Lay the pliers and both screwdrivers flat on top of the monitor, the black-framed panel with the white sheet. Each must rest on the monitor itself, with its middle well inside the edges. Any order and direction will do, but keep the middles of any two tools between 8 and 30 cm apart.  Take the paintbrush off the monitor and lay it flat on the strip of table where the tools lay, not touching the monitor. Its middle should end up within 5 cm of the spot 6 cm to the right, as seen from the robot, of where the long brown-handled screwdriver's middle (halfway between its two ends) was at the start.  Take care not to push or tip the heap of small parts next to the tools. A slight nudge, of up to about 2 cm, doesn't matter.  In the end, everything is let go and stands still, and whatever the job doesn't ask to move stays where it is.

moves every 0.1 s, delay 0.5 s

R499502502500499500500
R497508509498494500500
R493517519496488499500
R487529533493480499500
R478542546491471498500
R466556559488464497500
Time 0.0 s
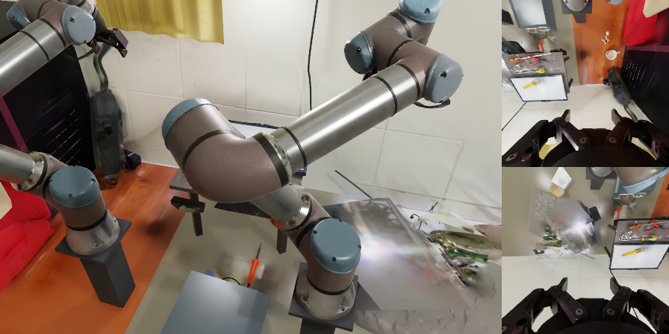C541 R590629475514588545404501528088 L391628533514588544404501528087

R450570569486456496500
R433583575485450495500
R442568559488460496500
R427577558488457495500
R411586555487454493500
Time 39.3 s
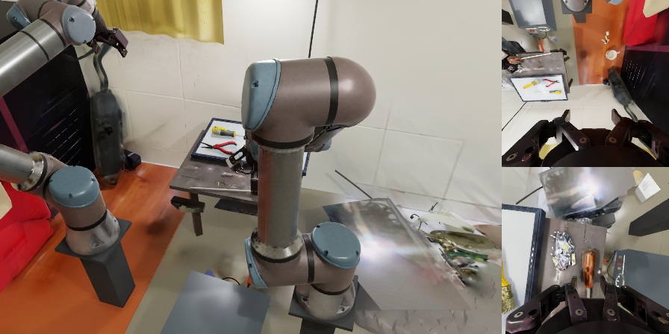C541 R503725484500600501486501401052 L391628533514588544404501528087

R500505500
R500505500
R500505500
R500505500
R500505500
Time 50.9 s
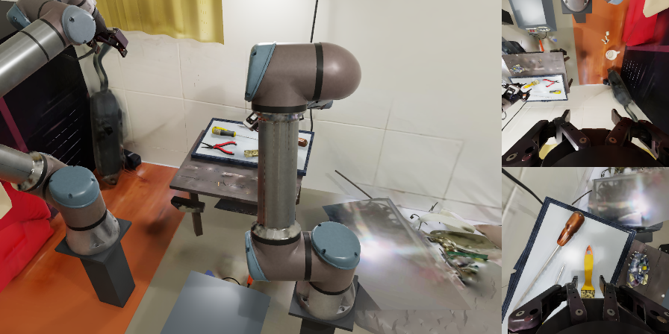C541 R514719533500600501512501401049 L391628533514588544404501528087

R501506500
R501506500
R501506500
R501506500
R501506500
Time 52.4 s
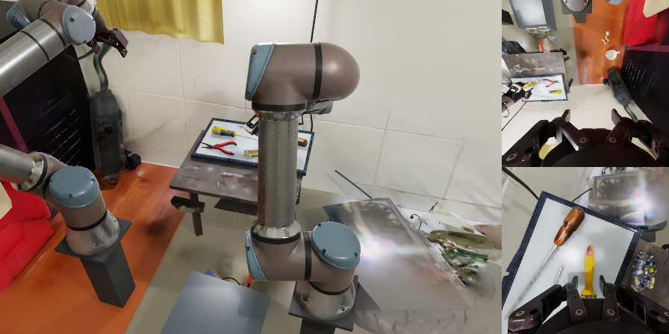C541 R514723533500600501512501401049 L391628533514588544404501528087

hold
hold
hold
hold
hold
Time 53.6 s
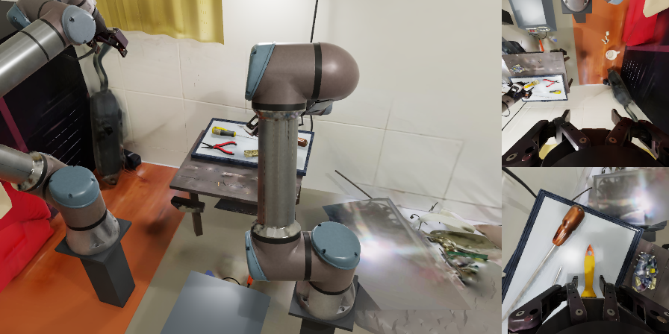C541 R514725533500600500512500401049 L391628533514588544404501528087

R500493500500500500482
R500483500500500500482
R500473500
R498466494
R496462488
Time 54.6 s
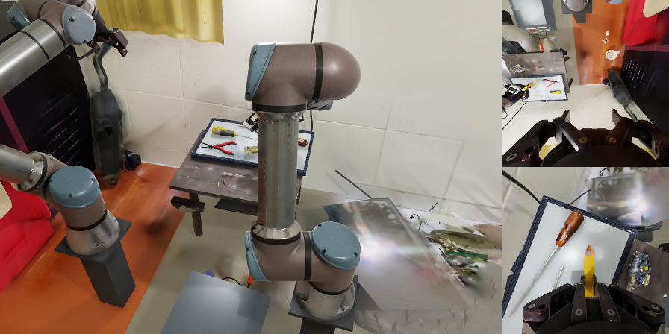C541 R514719532500600500511500401018 L391628533514588544404501528087

R499497497
R499499498
hold
hold
hold
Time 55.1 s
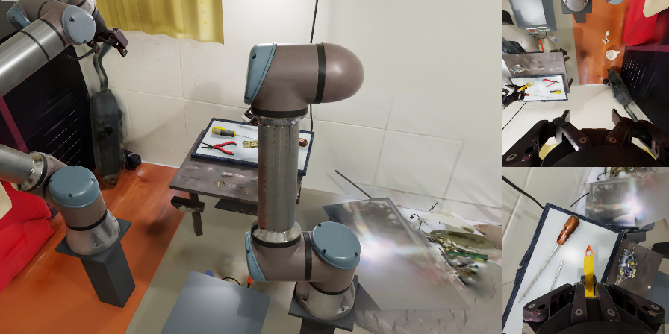C541 R513711529500600500511500401018 L391628533514588544404501528087

hold
hold
hold
R497502495500501500490
R489507481500505500490
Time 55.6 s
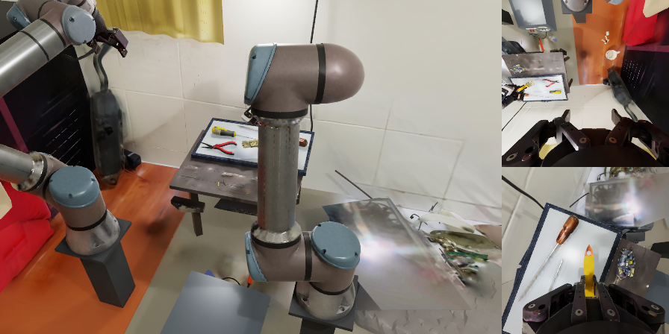C541 R512711529500600500511500401018 L391628533514588544404501528087

R477514459500511500490
R466522436500518500490
R459529415500524500490
R457533400500527500490
R460533396500528500490
R467530402500525500490
R476524421500520500490
R485516446500514500490
R492510468500508500490
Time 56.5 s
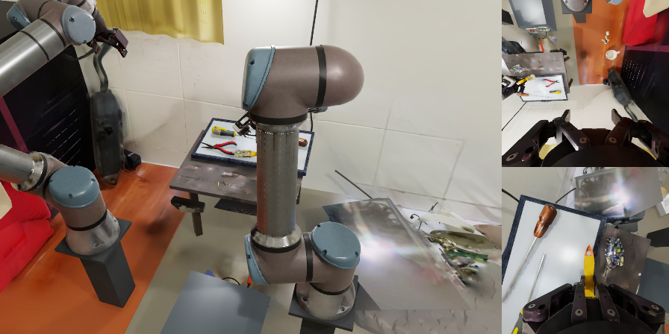C541 R505715515500600500498500400018 L391628533514588544404501528087

R496505484500504500490
R498502492
R499501497
hold
hold
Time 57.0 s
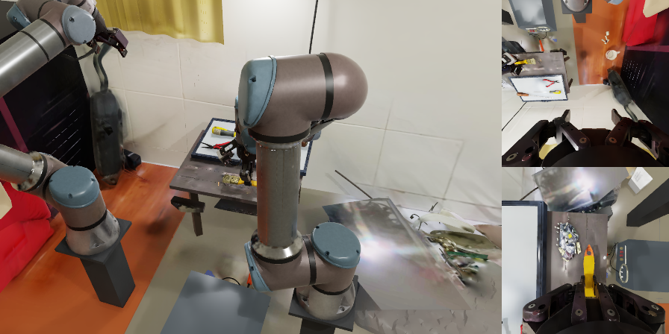C541 R496724489500600500475500403018 L391628533514588544404501528087

hold
hold
R500506500
R500512500
R500517500
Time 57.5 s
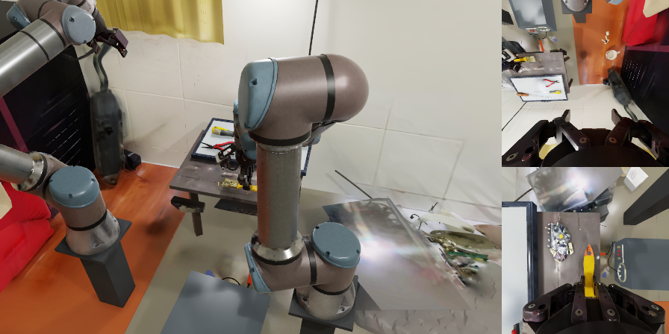C541 R495725486500600500473500404018 L391628533514588544404501528087

R500517500
R500515500
R500510499500500500536
R500507499500500500536
R500504499500500500536
R500502499500500500536
R500500500500500500530
R500499500500500500515
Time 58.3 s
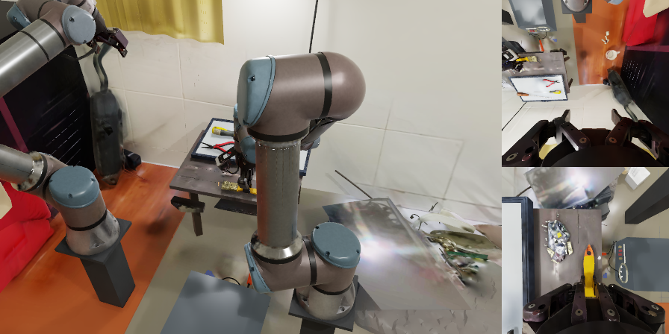C541 R495728486500600500472500404018 L391628533514588544404501528087

R500486500
R500473500
R498458494500500500534
R497448488500500500534
R495441481500500500533
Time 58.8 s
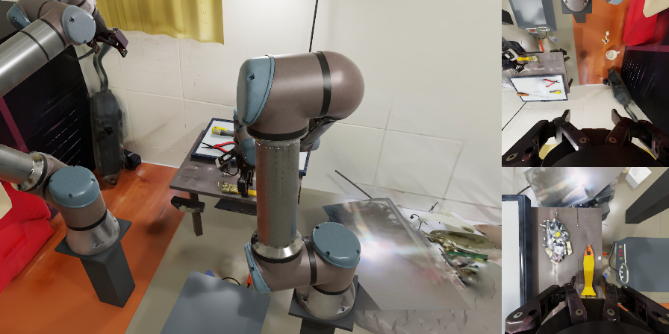C541 R495729486500600500472500404054 L391628533514588544404501528087

R494438477500500500533
R494436474500500500522
R493435473500500500507
R494445478
R495456482
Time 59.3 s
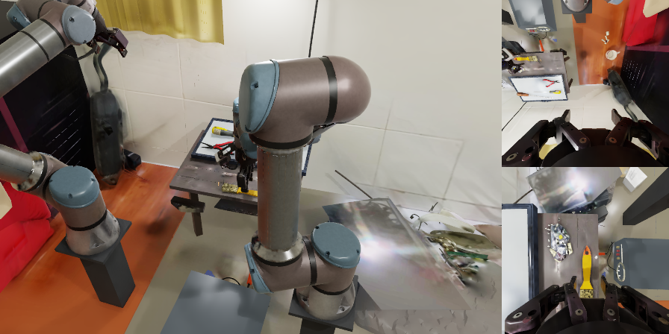C541 R495721485500600500472500404060 L391628533514588544404501528087

R497471488
R498482493
R499490497
R500495499
R500497500
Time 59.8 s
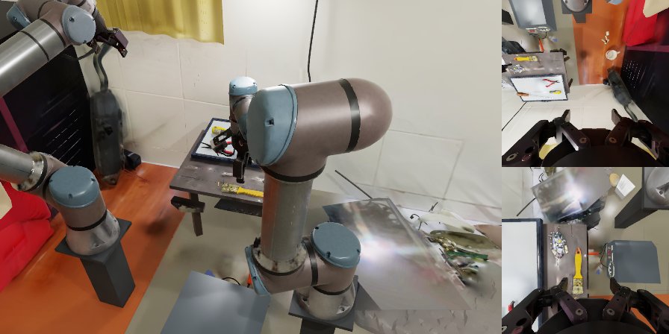C541 R493703478500600500472500404088 L391628533514588544404501528087

hold
hold
hold
hold
hold
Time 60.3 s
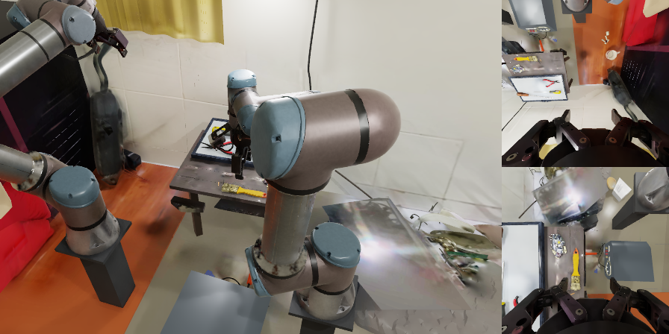C541 R492698475500600500472500404088 L391628533514588544404501528087

hold
hold
hold
hold
hold
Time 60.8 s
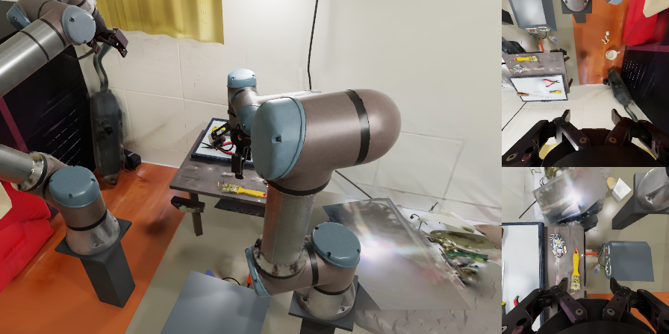C541 R492697475500600500472500404088 L391628533514588544404501528087

hold
hold
hold
hold
hold
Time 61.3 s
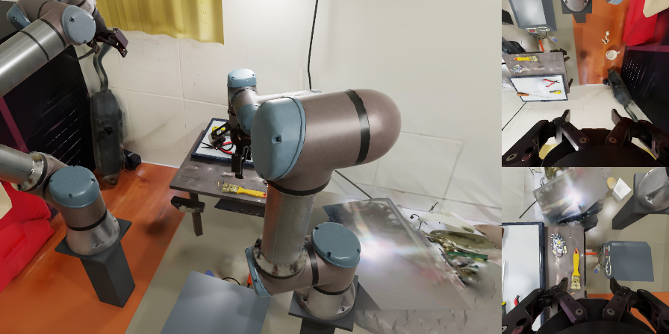C541 R492697475500600500472500404088 L391628533514588544404501528087

done
